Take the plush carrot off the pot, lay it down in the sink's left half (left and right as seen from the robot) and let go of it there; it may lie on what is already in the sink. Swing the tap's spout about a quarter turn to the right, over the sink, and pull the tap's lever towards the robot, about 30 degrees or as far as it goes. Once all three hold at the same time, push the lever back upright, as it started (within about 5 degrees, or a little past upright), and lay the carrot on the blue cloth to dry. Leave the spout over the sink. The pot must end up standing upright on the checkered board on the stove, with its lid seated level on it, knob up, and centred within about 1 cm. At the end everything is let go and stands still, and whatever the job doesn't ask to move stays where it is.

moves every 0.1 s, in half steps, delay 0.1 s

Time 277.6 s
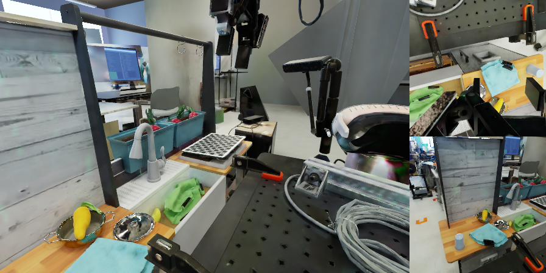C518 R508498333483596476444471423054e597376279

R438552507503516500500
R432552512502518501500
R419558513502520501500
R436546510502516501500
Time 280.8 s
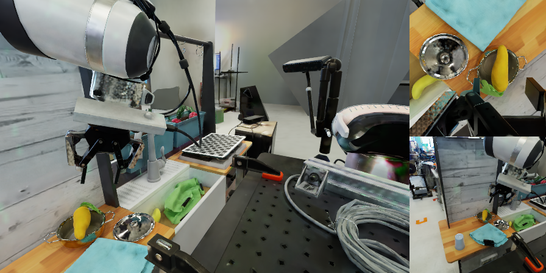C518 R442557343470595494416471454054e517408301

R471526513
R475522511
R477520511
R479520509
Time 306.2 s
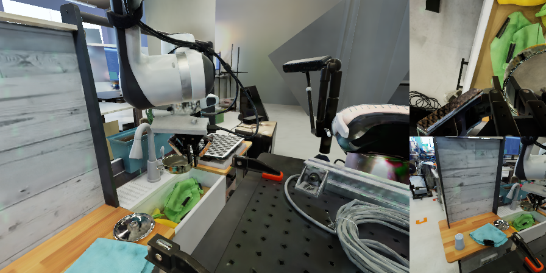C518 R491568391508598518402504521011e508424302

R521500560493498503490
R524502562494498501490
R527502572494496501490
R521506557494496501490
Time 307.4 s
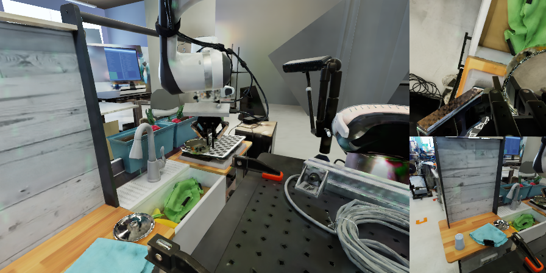C518 R505566421507598517402504517011e516428322

R524512569496496499490
R523514574496496499490
R527514582494496498490
R519514566496496499490
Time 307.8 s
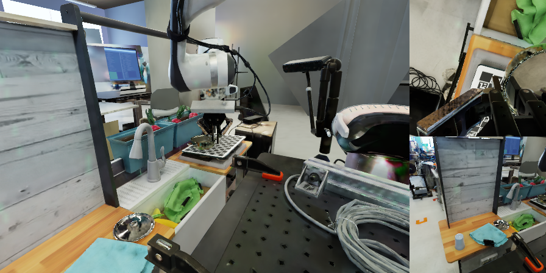C518 R510565432507598517401504516011e519432329

R523516571496496499490
R522518575496496499490
R523520584494496498490
R516518566496496499490
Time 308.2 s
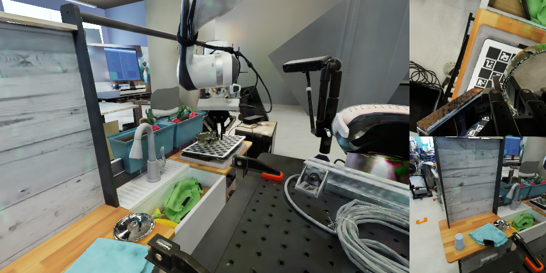C518 R514565443507598516401505515011e523436335

R517528562497496498490
R513536554497496498490
R508540547496496499490
R503548534
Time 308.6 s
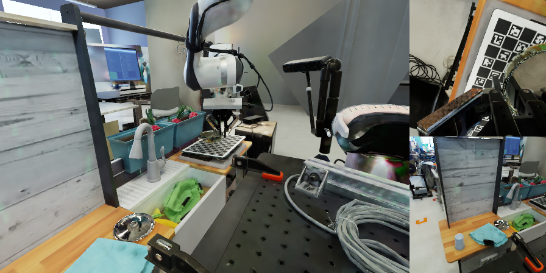C518 R518567452507598516401505514011e527442341

R498550520
R491550509
R487546501
R487540498
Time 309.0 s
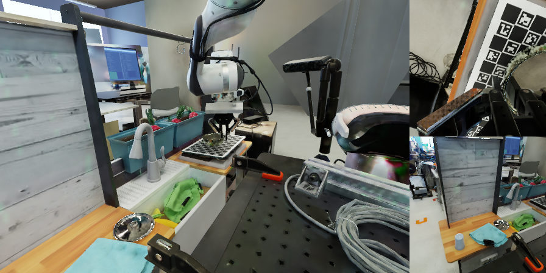C518 R520572456508598516401506513011e529448344

R487532498
R487530498
R490530497
R490528497
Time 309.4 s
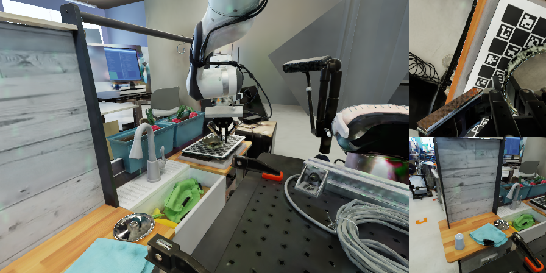C518 R520575456508598516401506512011e529451344

R491526496
R491524496
R489520495
R488518496
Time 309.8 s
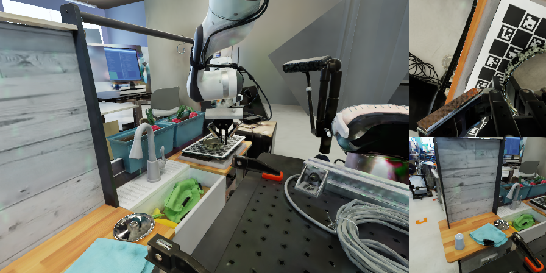C518 R520576456508598516401506511011e530453345

R488516496496502502527
R489516495496502502527
R489516495496502502527
R492514494496504502518
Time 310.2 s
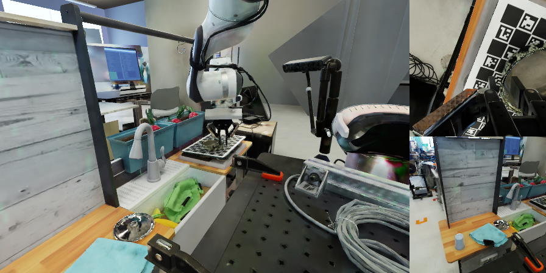C518 R519577456508598516401506511025e530453345

R496510495497502500509
R500506497
hold
hold
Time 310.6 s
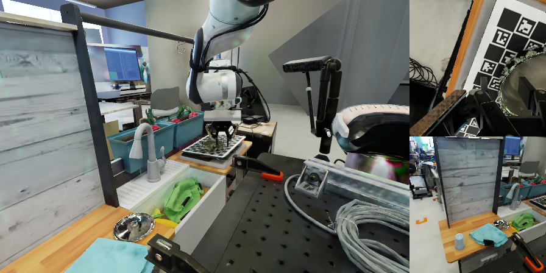C518 R518579455507599514401506512038e530455345

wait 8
R498474496
R496448492
R482424460
R470406426
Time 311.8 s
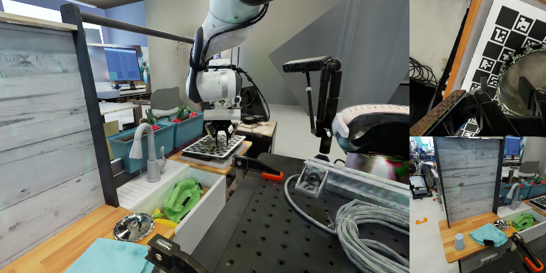C518 R518577456507599515401505512038e530453345

R462418399
R461438383498498499500
R468458381
R489474406
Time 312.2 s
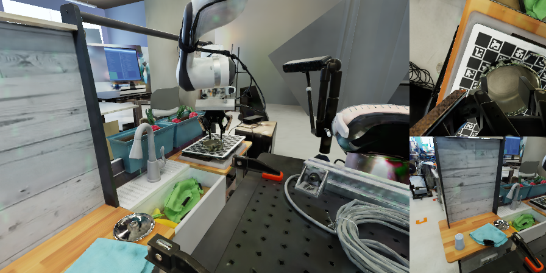C518 R509567446506599513401505510038e524442338

R491480410500500500500
R489480413
R478478408
R479476423
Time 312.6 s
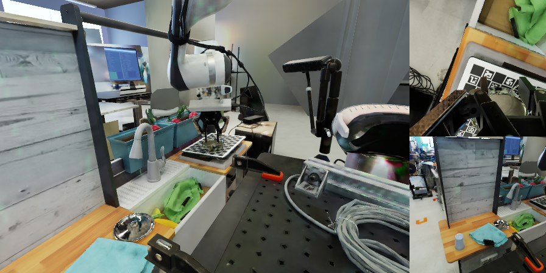C518 R506566434508599512401506509038e520434331

R473478418504502505494
R472482416504502505494
R470484409503502507495
R478484425504502505500
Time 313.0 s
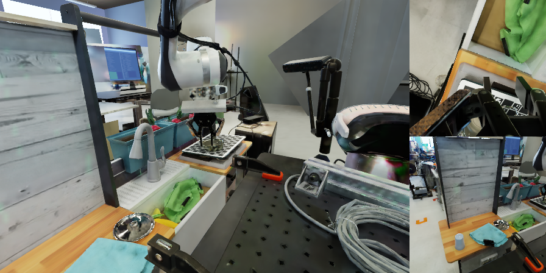C518 R500566423507599512400506508032e517429325

R475486422504502505500
R473488421504502505500
R467490412503502507500
R476490428504502505500
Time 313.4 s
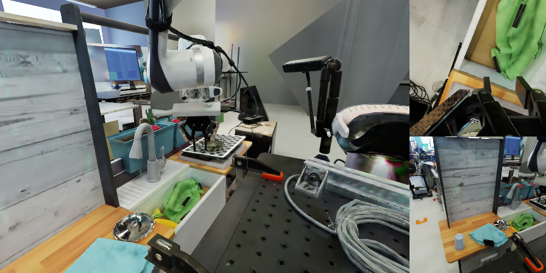C518 R494566412507599511400506506032e515426320

R476492428504504505500
R474494427504504505500
R467496419503504507500
R477494434504502505500
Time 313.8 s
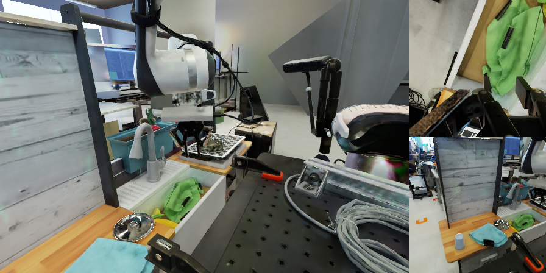C518 R488568401506599511400505505032e513424314

R475494432504502505500
R474494430504504505500
R469496421504504505500
R477494436504504505500
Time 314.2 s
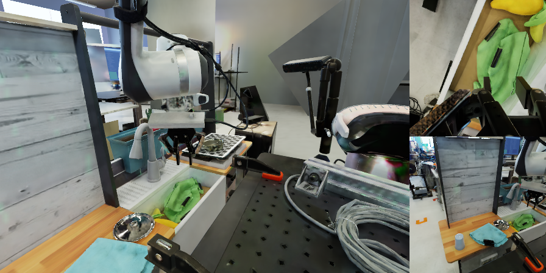C518 R482569391505599510400505504032e511423309

R477494434504502505500
R475494432504504505500
R471496424504504505500
R477494439504504505500
